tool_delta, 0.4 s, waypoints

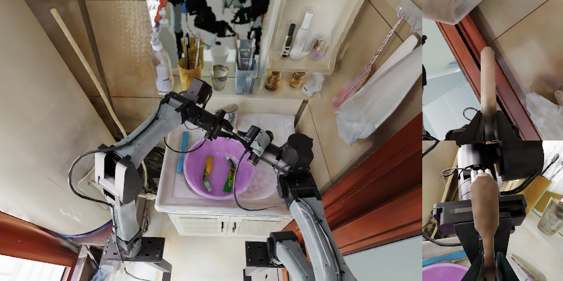R 77 532 391, -76 6 64, 56 -45 70, 11. L 76 580 422, 87 44 -24, 45 -47 76, 11. Camera 873, -1 82 57, 100 1 0

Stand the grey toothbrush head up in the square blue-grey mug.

R502501500500501499489 L501500500501500501523
